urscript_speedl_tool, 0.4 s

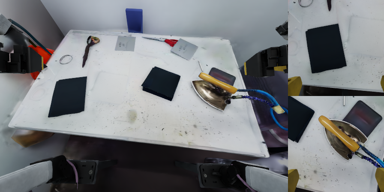R 344 259 223, -7 89 45, 99 3 11, 90. L -342 241 223, 1 87 49, 100 0 -1, 94. Camera 552, 0 89 46, 100 1 0

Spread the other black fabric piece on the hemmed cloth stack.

speedl(in_tool([-0.018, 0.021, -0.025, -0.06, 0.02, 0.11]), a=5) # right
rq_move(7) # right
speedl(in_tool([0.000, 0.000, 0.000, 0.00, 0.00, 0.00]), a=5) # left
rq_move(0) # left
